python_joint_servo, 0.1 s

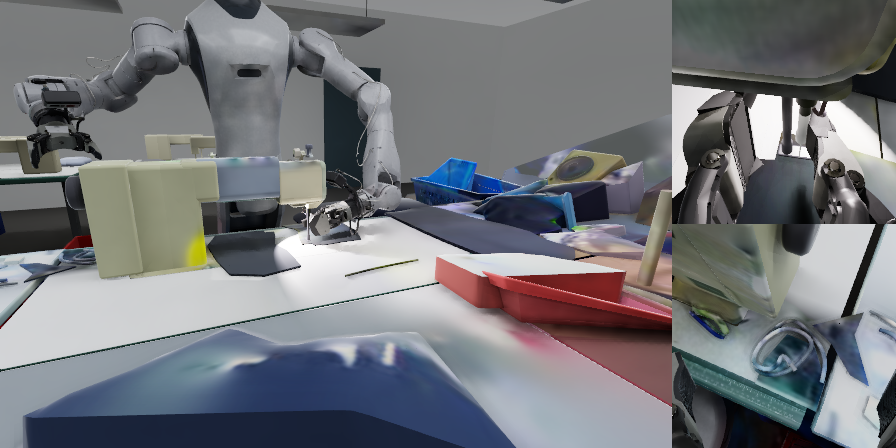R joints -147 -60 147 -122 -33 -42 30, 250 -442 231, 75 32 -59, 38 -93 -2, 121. L joints 33 -60 24 -47 53 -26 60, 378 94 55, 14 -97 -21, -99 -15 0, 29. Camera 1241 -180 308, -89 36 -27, 38 93 0
right.servo_j([-2.564, -1.044, 2.563, -2.132, -0.573, -0.729, 0.516])
right.gripper.move(0.121)
left.servo_j([0.570, -1.042, 0.412, -0.822, 0.925, -0.459, 1.047])
left.gripper.move(0.029)

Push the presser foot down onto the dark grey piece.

left.servo_j([0.573, -1.042, 0.410, -0.822, 0.928, -0.458, 1.048])
left.gripper.move(0.026)
